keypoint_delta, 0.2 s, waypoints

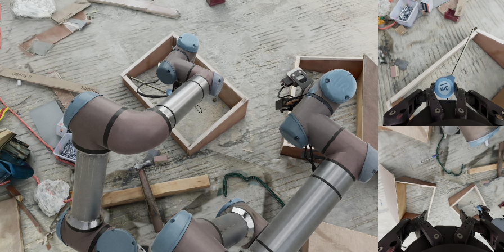R 329 896 661, -2 89 45, -100 -2 0, 88. L -61 1181 938, -19 98 1, 3 0 100, 54. Camera 1305, 0 83 56, 100 0 0

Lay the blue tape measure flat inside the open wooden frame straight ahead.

L534524526500499464497499544
